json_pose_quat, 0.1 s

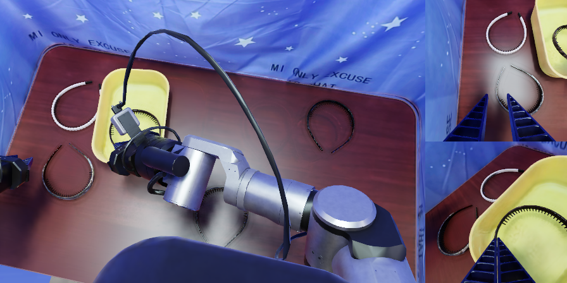R 353 261 64, 26 75 -60, 80 -52 -30, 4. L 269 430 119, 56 4 -83, 6 -100 0, 32. Camera 141 -9 878, 31 7 -95, 21 -98 0
{"right": {"position": [0.353, 0.261, 0.064], "rotation": [0.324, -0.816, -0.368, -0.305], "gripper": 0.004}, "left": {"position": [0.269, 0.430, 0.119], "rotation": [0.010, -0.955, -0.029, -0.295], "gripper": 0.032}}

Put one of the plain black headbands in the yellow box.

{"right": {"position": [0.352, 0.259, 0.055], "rotation": [0.323, -0.817, -0.368, -0.303], "gripper": 0.000}, "left": {"rotation": [0.010, -0.955, -0.029, -0.294]}}
